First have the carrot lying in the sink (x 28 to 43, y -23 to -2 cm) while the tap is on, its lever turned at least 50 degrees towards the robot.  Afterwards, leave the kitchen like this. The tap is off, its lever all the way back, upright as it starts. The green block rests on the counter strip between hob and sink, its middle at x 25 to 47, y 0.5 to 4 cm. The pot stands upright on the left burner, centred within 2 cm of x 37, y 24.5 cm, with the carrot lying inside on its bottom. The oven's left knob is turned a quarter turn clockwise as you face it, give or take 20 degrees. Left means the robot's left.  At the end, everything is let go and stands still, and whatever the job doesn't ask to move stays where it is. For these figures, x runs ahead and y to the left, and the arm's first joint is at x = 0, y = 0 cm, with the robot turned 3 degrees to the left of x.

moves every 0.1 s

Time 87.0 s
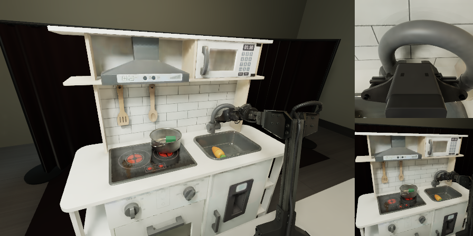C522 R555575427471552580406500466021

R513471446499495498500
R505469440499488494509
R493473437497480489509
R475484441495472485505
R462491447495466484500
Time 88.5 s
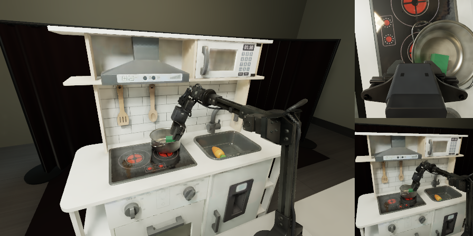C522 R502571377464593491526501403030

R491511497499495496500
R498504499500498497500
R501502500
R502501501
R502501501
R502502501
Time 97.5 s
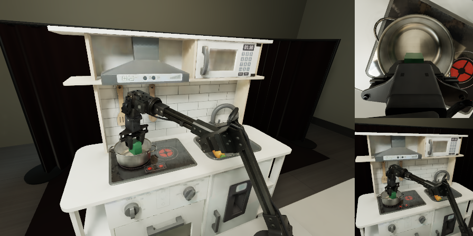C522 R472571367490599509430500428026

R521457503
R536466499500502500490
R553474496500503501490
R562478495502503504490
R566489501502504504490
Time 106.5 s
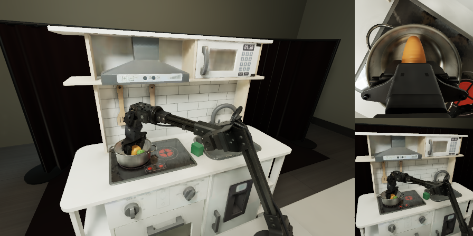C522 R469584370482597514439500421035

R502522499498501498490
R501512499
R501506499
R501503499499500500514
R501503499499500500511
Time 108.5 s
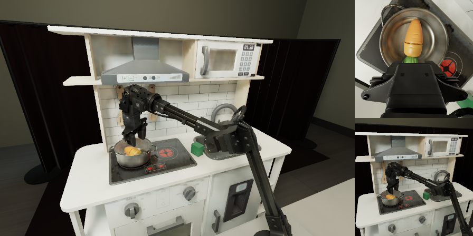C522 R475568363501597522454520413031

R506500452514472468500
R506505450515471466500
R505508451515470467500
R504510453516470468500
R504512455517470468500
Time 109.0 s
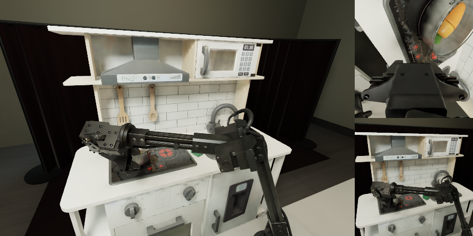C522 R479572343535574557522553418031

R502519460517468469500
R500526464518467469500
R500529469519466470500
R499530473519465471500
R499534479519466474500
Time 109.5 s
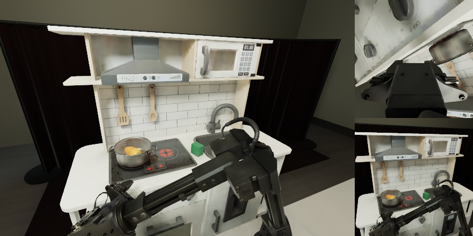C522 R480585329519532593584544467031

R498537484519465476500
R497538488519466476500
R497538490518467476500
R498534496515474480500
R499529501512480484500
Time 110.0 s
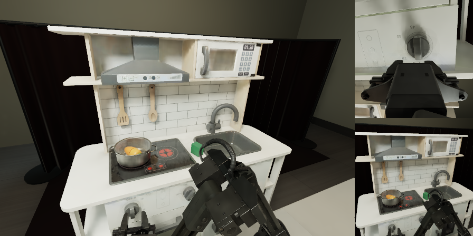C522 R479602326473503596596508527031

R497519505507487490500
R497510508503494495500
R497504505502497498500
R499502503
hold
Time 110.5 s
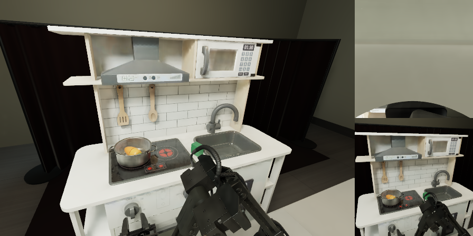C522 R478606328465500594594499535031

hold
hold
hold
hold
hold
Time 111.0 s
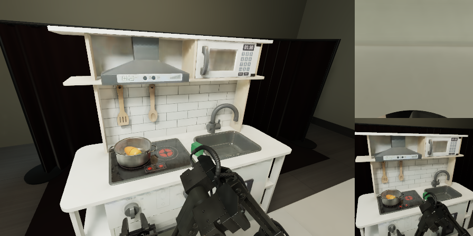C522 R478606328464500593593499536031

hold
R495499504
R491498509
R493499513
R494500512
R497500507
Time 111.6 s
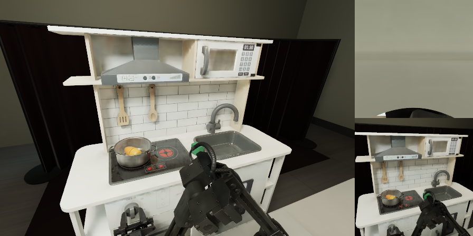C522 R476606332464500593593500536031

R498500503
R498500500500500500475
R497499499500500500475
R498500500499500500488
hold
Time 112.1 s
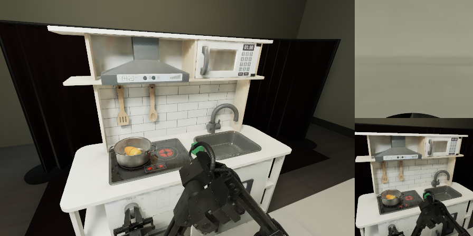C522 R476606332463500593593499537012

R499499500500500501495
R499500500500500500495
R499500500495500512490
R499500500490500524490
R499500500486500536490
R499499500482500546490
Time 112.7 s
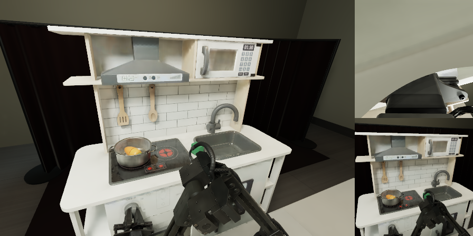C522 R476606332464500593588534534012

R499500500481499549490
R500500500481499549490
R500500500482499546490
R499500500483499544490
R499500500486499535490
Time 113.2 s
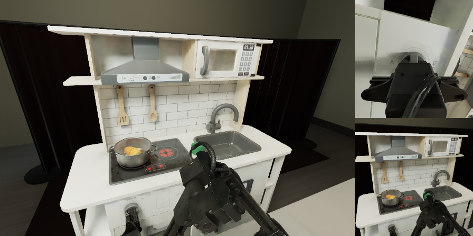C522 R476606332464499593516598507012

R500500500490499526490
R499500500495499513490
hold
R499500500500500501517
R499500500500500501517
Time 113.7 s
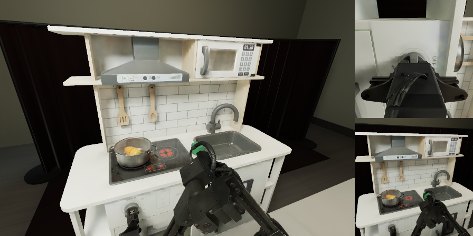C522 R475606332464499593499600500020

R499500499500499500513
hold
hold
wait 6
R505498491500500500509
R510496483501501500509
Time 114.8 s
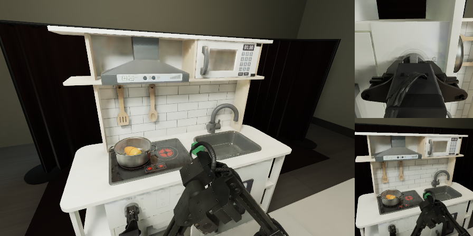C522 R476606331463500593499600500033

R512496477501501501505
R512497469
R510498474
R507498480
R505498489
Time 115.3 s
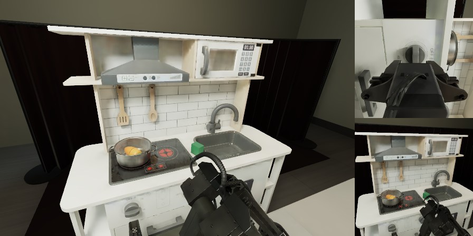C522 R480607321463500593500600500035

R503498496
R503498499
R503498499
R503498499
R503498499
R503498499
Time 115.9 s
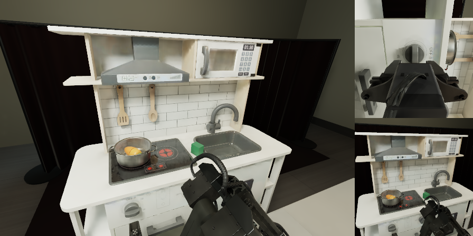C522 R480606321463499593500600501035

R502499499
hold
hold
hold
hold
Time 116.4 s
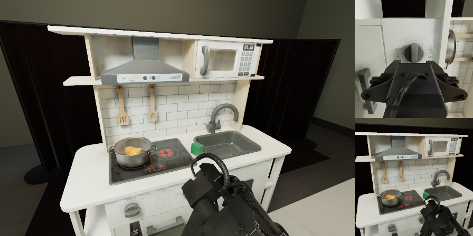C522 R480606321463499593499600501035

hold
hold
hold
hold
hold
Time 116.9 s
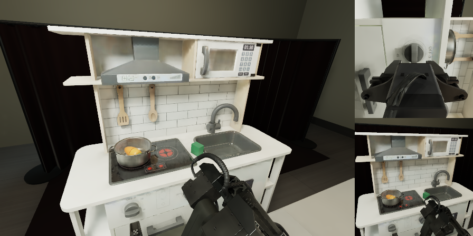C522 R481606321463499593499600501035

hold
hold
hold
hold
hold
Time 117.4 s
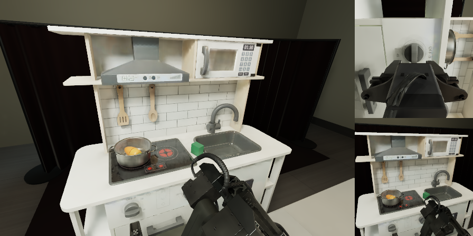C522 R481606321463499593499600501035

done
